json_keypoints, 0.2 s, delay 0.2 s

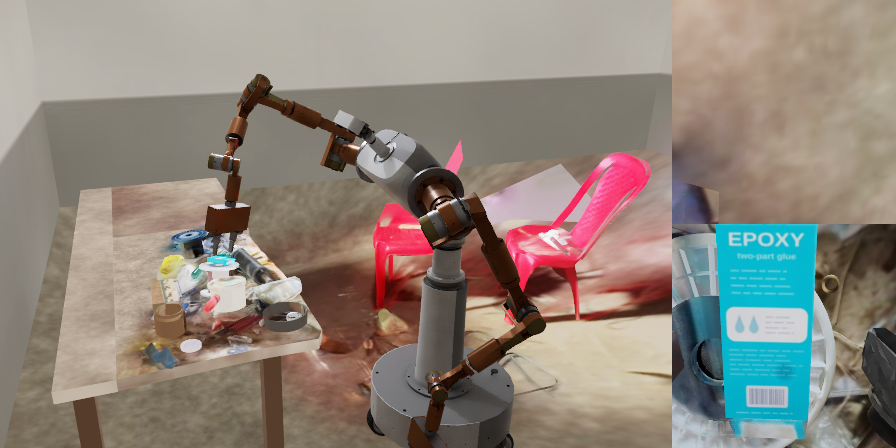R 782 -133 135, 22 4 -97, -79 -57 -20, 63. L 327 452 -430, 15 -2 -99, -2 -100 1, 84. Camera 1039 1693 884, -32 -88 -34, -94 34 0
{"right": {"points": [755.8, -137.1, 252.2, 815.6, -108.7, 143.8, 749.3, -156.4, 126.8]}, "left": {"points": [308.7, 454.0, -311.4, 326.3, 400.3, -429.2, 328.1, 504.0, -430.6]}}

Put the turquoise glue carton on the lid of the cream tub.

{"right": {"points": [761.9, -137.4, 227.5, 809.5, -118.6, 116.1, 769.3, -147.2, 105.5]}, "left": {"points": [309.1, 456.3, -311.3, 326.9, 402.6, -429.2, 328.9, 506.2, -430.5]}}
